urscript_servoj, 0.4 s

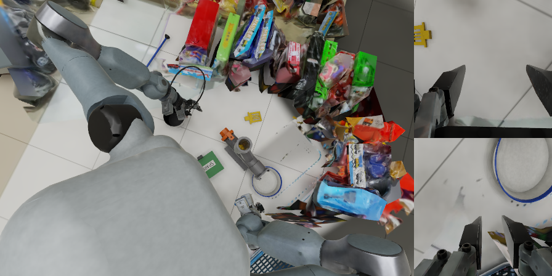R joints 23 69 -138 123 81 -19 53, 231 -212 139, 32 -3 -95, 94 -8 32, 23. L joints 116 -12 -18 -108 30 -1 4, 216 323 133, 39 -35 -85, -82 30 -49, 65. Camera 109 29 1191, 8 14 -99, 86 -51 0
servoj([0.4014, 1.1960, -2.4006, 2.1456, 1.4219, -0.3360, 0.9276]) # right
rq_move(198) # right
servoj([2.0274, -0.2130, -0.3213, -1.8812, 0.5165, -0.0150, 0.0658]) # left
rq_move(92) # left

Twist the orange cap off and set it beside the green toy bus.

rq_move(196) # right
servoj([1.8569, -0.3876, -0.2439, -1.7928, 0.5654, -0.2048, 0.0436]) # left
rq_move(89) # left
